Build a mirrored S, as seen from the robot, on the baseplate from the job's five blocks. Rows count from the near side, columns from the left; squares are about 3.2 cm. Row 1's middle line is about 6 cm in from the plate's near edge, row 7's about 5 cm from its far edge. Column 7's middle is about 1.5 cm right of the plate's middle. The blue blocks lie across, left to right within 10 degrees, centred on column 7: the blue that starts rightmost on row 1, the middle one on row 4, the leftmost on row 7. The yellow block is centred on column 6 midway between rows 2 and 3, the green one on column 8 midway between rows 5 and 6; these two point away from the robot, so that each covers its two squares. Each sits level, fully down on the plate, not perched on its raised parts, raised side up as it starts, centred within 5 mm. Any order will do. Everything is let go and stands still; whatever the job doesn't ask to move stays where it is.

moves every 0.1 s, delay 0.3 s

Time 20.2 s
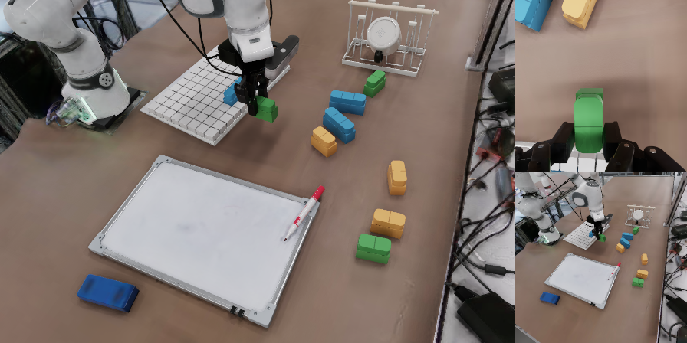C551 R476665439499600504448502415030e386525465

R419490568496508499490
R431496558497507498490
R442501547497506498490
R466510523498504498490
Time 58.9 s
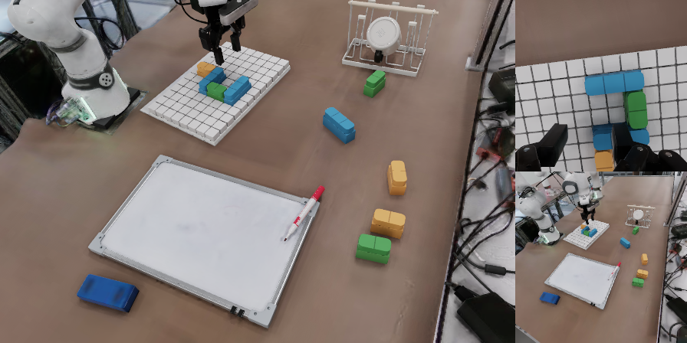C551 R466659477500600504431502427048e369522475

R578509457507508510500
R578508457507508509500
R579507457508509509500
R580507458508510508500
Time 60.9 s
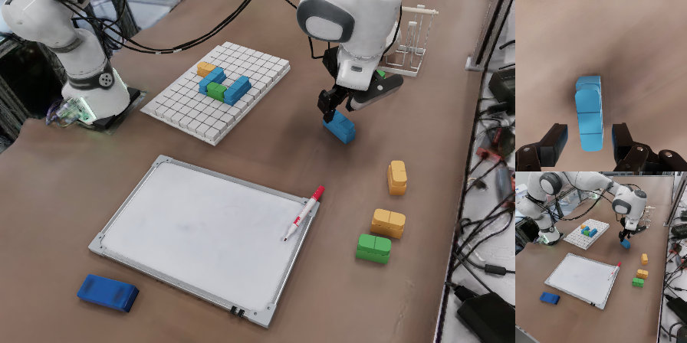C551 R531675430488597520413500450048e431566449

R499503507502497501500
R499504505
R500504503
R501502502
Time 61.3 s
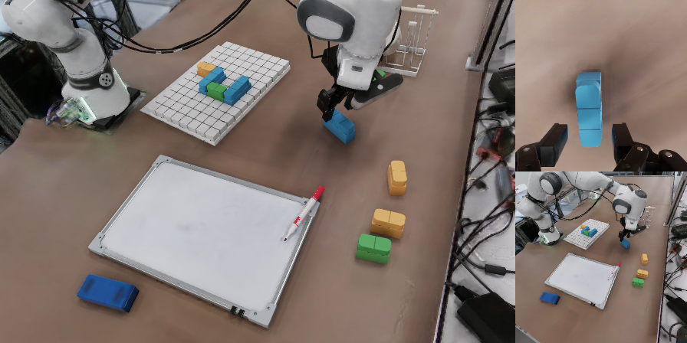C551 R530674432487597522415500447048e431566449

R501501502
R501500502
R501500502
R501500502
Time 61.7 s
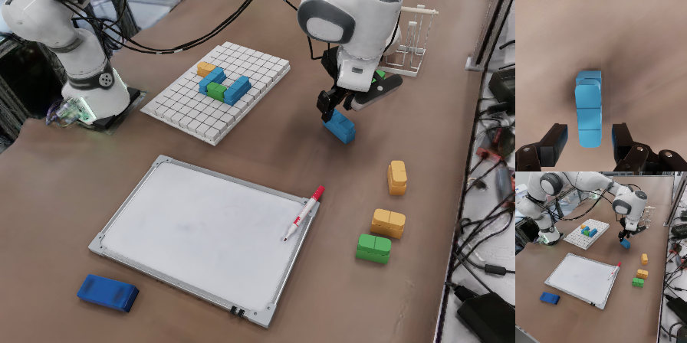C551 R530675432486597522415500447048e431567449

hold
hold
hold
hold
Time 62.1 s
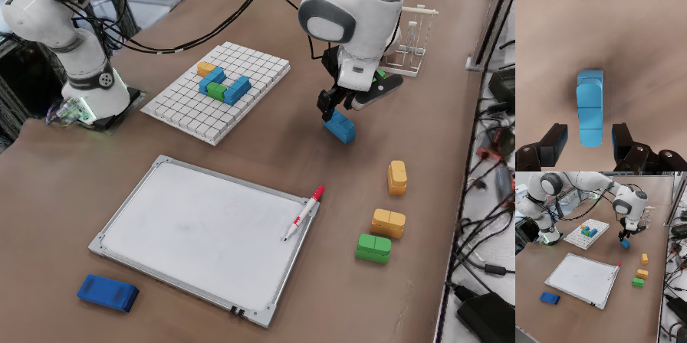C551 R530675432486596522415500447048e431567449

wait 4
R501501499
R502501497
R504502495
R505502494
R502503498
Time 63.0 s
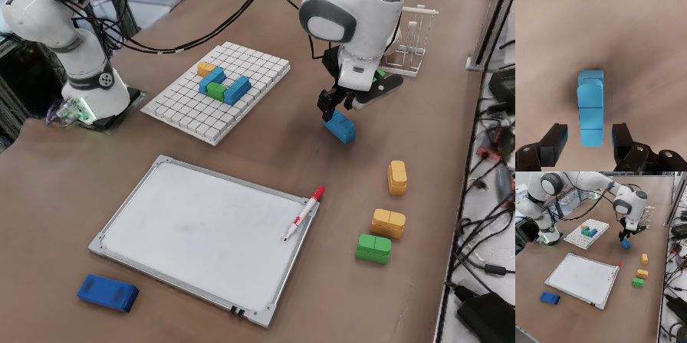C551 R530675432486597522416500446048e432568449

R498503504
R498508505
R500511504
R500517503
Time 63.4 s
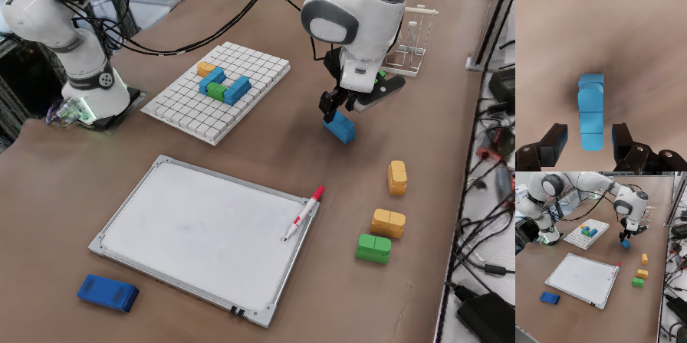C551 R531676431486596522416500446048e432569449

R501521502
R501520501
R502517500
R503511500
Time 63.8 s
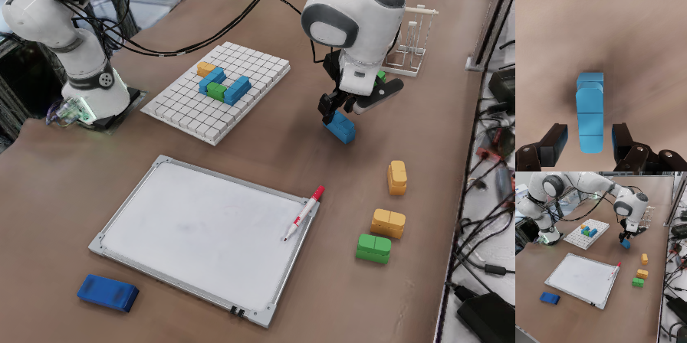C551 R530679432484596523416499446048e433570449

R503506499499501497500
R503504499499501497460
R503503500499501498460
R502503500499501498460
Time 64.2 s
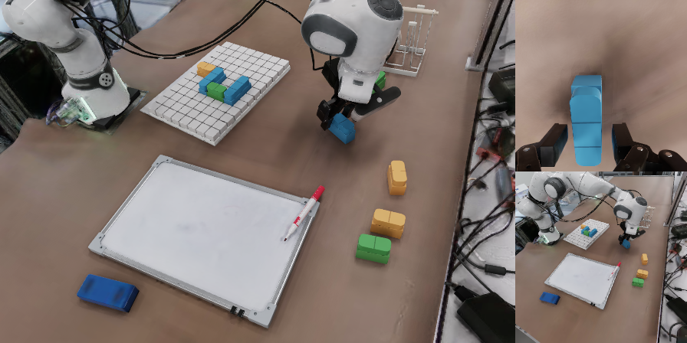C551 R530683433484596523416499446048e434572449

R502503500499501498462
R501503500499501498469
R501503500499501498470
R500503500499501499470
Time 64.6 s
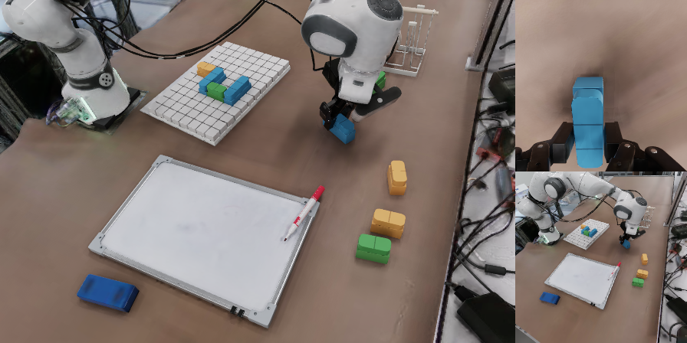C551 R530683432484596523416499446030e434572449

R499503501499501499470
R499503501
R499503501
R499503501
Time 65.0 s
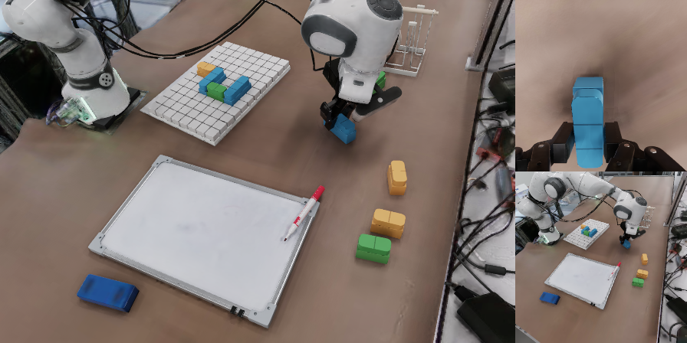C551 R531683432485596523416500446030e434572449

R499503501
R499503501
R499503501
R499491501
R499478501
R495460503
R490444505500499500490
R465442518500493501490
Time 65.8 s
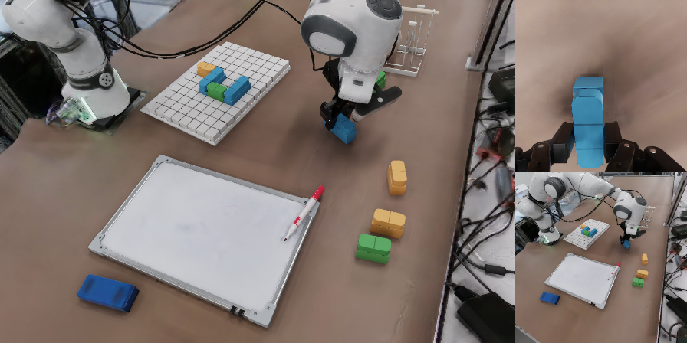C551 R531683432486596522415500447030e433570449

R440446530500487502490
R416459542500476503490
R402470548500467502490
R395478548498460501490
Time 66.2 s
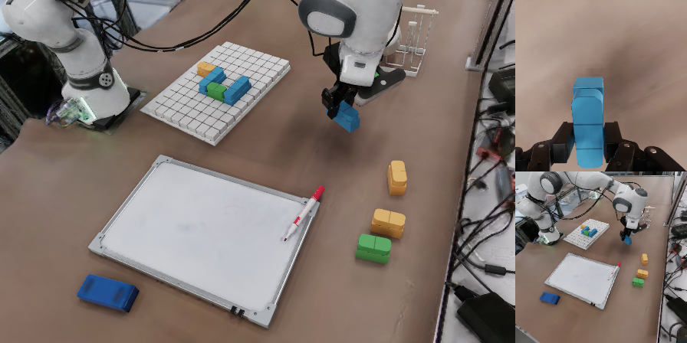C551 R529670434487597521418502443030e428561451

R392482546497457500490
R391483544497456500490
R393483542497455499490
R395482540496455498490
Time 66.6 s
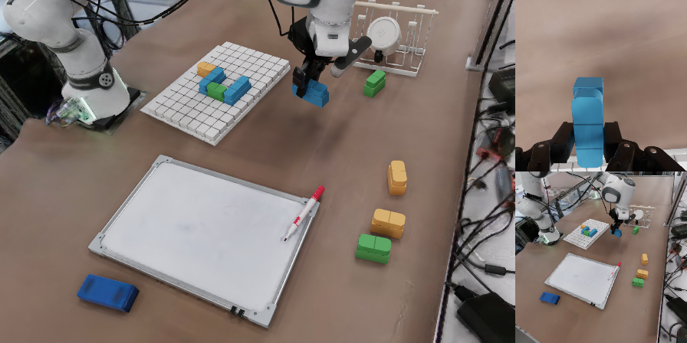C551 R505663449479596518442502418030e414543458

R398482538496455497490
R399481537496454497490
R401481535496454497490
R403481533496454496490
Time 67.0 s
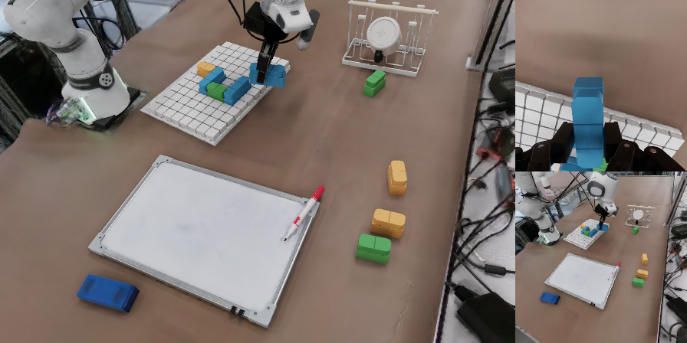C551 R478660464472596508483504402030e395529467

R406482532496454495490
R408482532496455495490
R409483533497455494490
R415492531498459494490
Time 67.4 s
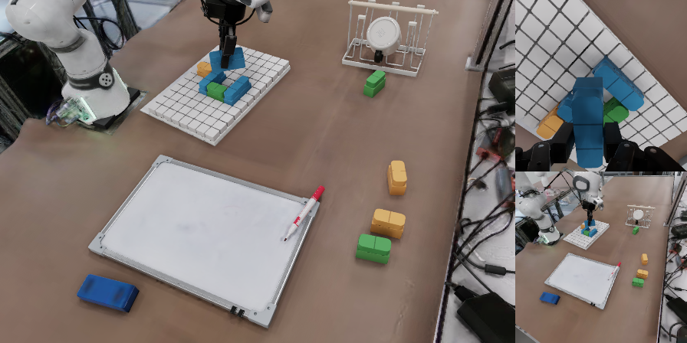C551 R450657479471596496528505404030e371522475

R421500527498463495490
R445520514498471495490
R468536504498479496490
R494541495499486497490
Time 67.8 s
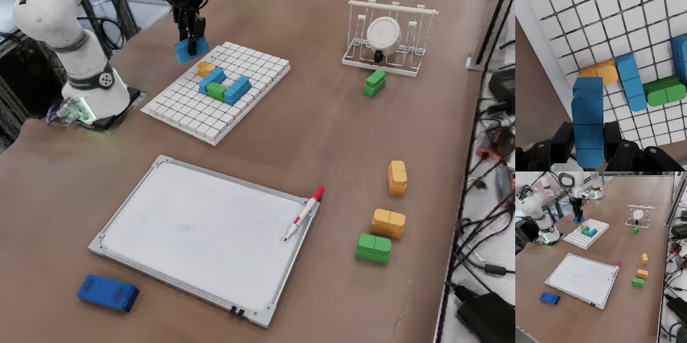C551 R425656492477596485566504425030e346523479

R509540492499490499490
R515531493499493500490
R517524493498494501490
R515516493498495501490
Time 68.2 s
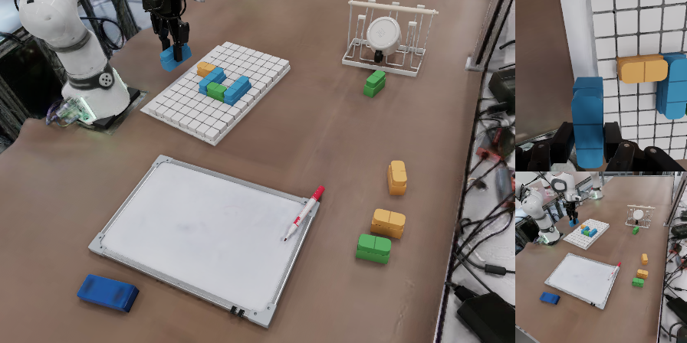C551 R417666493484597481578501437030e338524477

R514510495498495500490
R514504496498496500490
R513500497497496499490
R512498497497497499490
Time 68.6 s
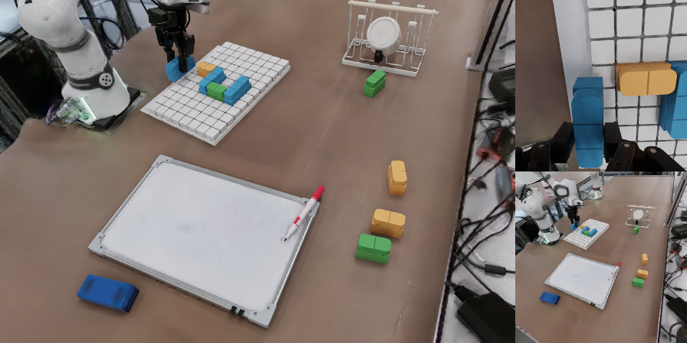C551 R419673492484597482580502440030e347522479

R511498497497497499490
R511497497498497499490
R511497497498498499490
R509499498
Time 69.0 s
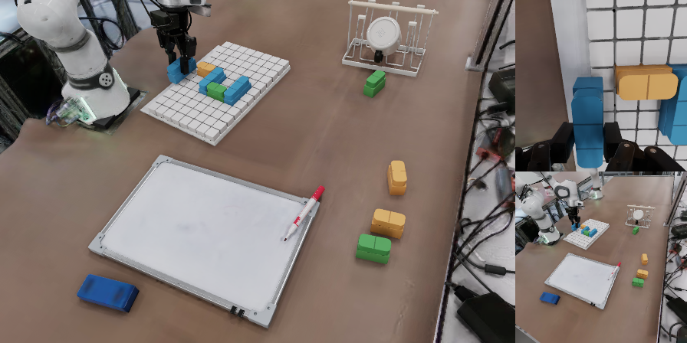C551 R419674492484597481580502440030e350522480

R507501498
R503502499
R501502500
hold
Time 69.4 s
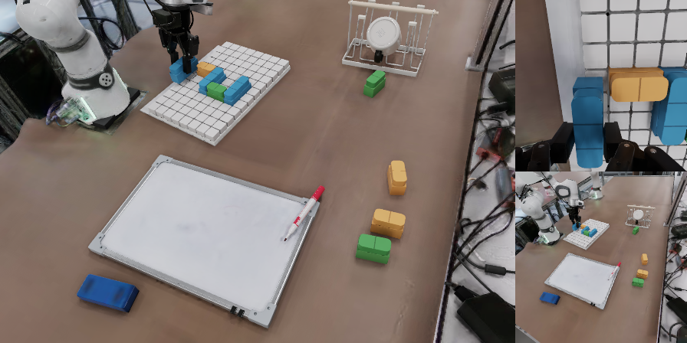C551 R422673491485597480581500442030e351522480

hold
hold
hold
hold
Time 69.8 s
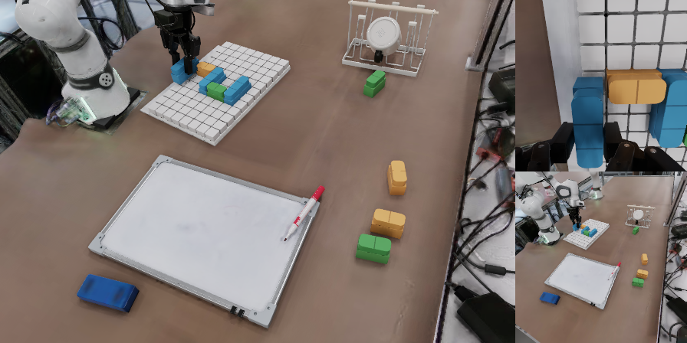C551 R422674491485597480581501442030e353521481

R502501500499499500490
R504503501
R505504502
R504505502
R503505502
R502505501
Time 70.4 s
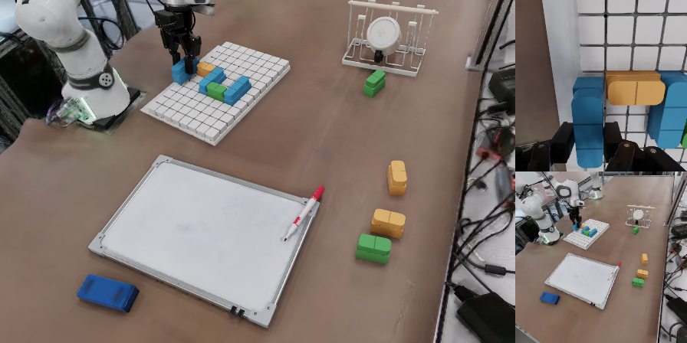C551 R423674491486597479583500444030e354521481

R501505501
R501504501
R500503501
R500502501
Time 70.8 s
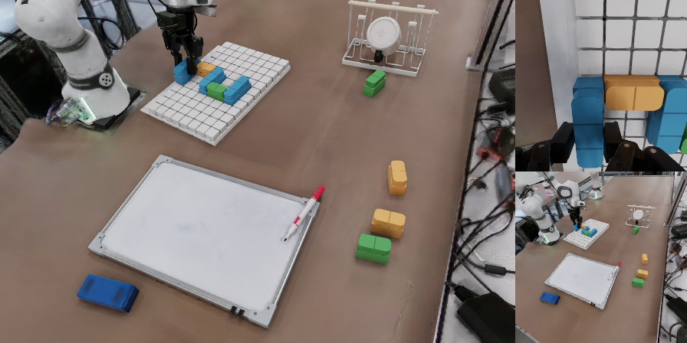C551 R424675491485597479583500444030e356521481

hold
hold
hold
R500502500
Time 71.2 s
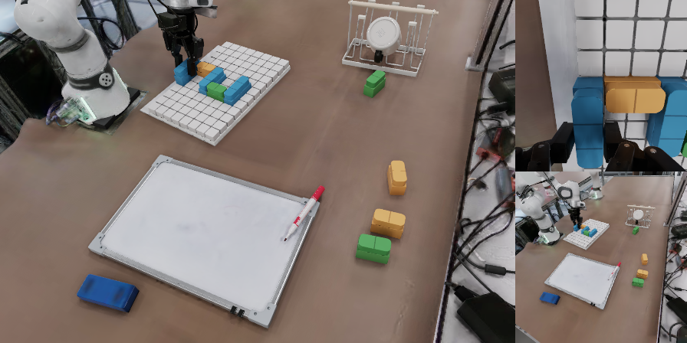C551 R424676491485597479583501444030e357521481

R500503500
R500503500
hold
hold
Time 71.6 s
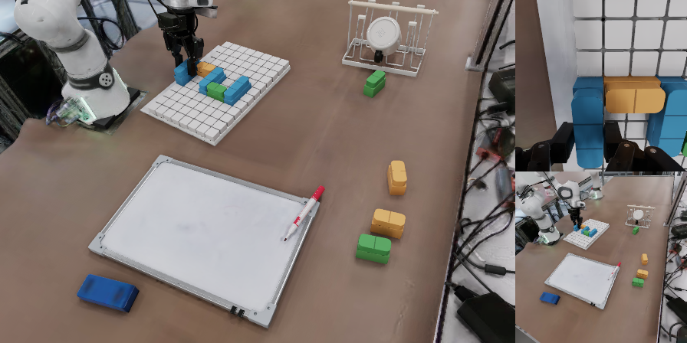C551 R424676492485597479582500443030e358521481

hold
hold
hold
R500502500
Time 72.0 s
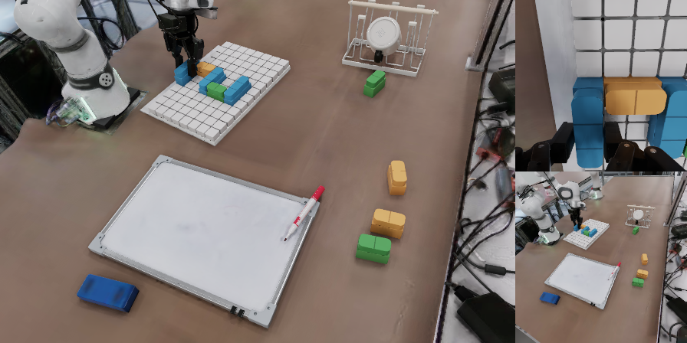C551 R424677492485597479582500443030e359521481

R500505500
R500508500
R499510500
R499509500
R499508500
R499506500501500500518
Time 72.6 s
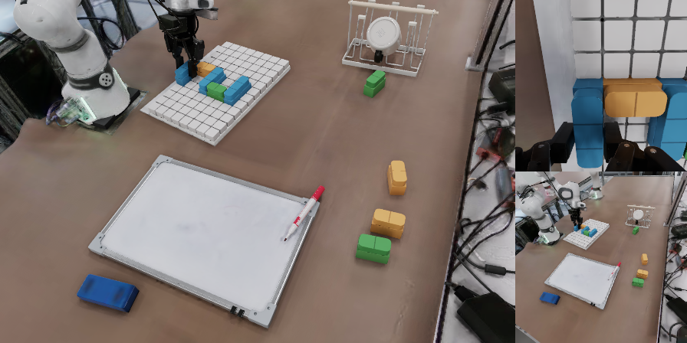C551 R424678492485596478582500443030e361521482

R499504500500500500518
R499503500500500500518
R499502499500500500512
R499494499500500500506
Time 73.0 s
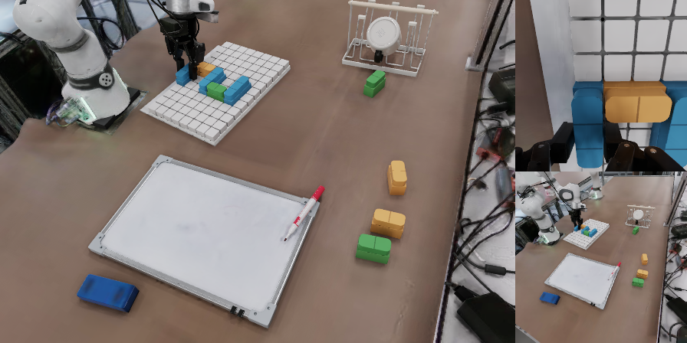C551 R424680492485597479582500443036e363521482

R499487499
R499471499500500500516
R498457499500500500515
R496440500501500501513
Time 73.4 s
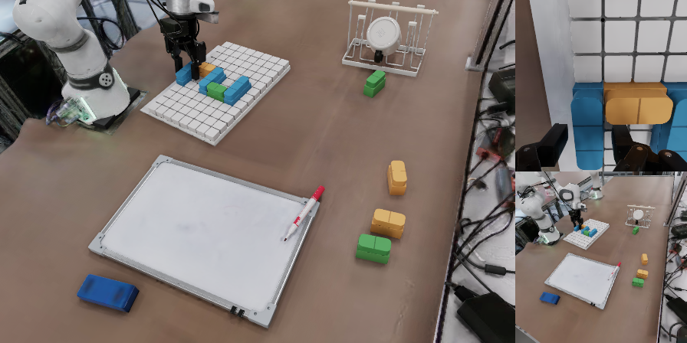C551 R424680492485597479582500443048e362521482

R495430501502499500506
R493431502502498500500
R491436504503497500500
R489452505504497501500
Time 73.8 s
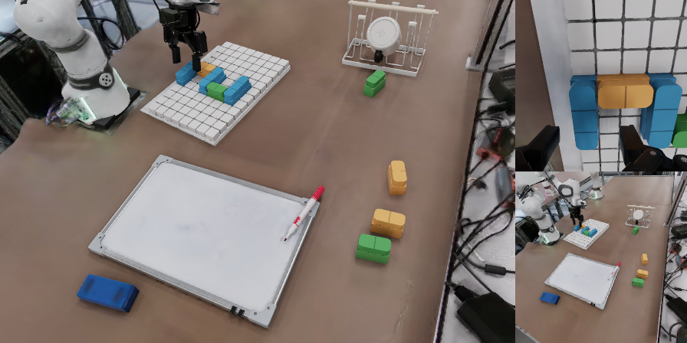C551 R426668491484596477581499441064e352522481

R488466507504497502500
R487481507505498502500
R487490508505498503500
R487494509505498504500
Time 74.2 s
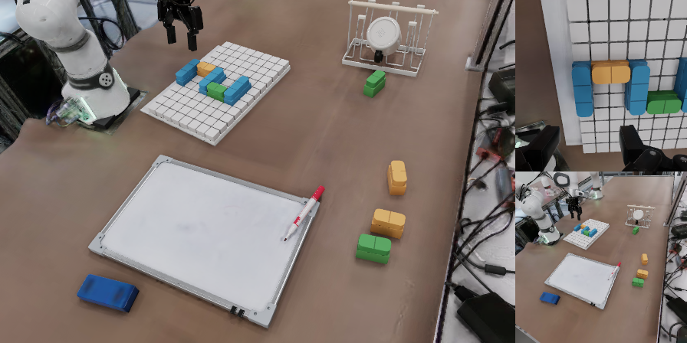C551 R427653489487596475581495441064e337525479

R487496509505498504500
R488496509505498504500
R488496509505497504500
R491496507504498503500
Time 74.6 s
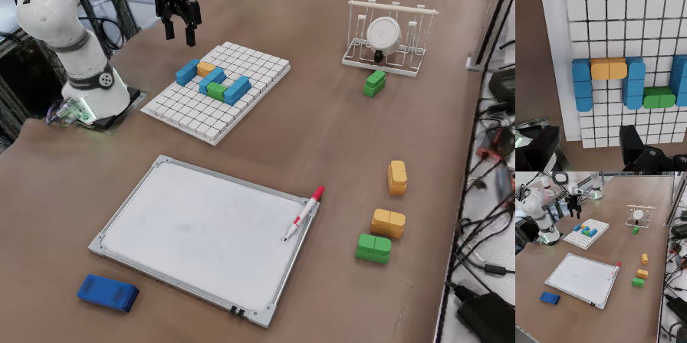C551 R427651489488596475581495441064e334526478

R494496505503498501500
R497497502
hold
hold
